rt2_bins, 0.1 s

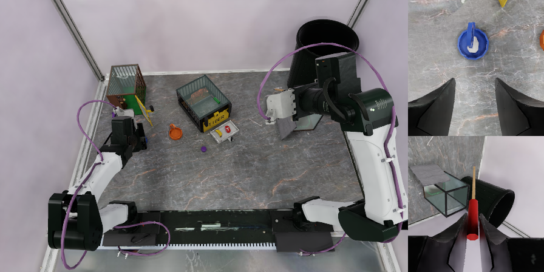R 267 -236 401, 65 33 -69, 68 16 72, 14. L 297 309 97, 70 12 -70, 15 -99 -1, 50. Camera -176 1 949, 50 4 -86, 0 -100 -4

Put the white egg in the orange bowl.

0 128 128 128 128 128 128 255 128 130 127 128 128 128 105
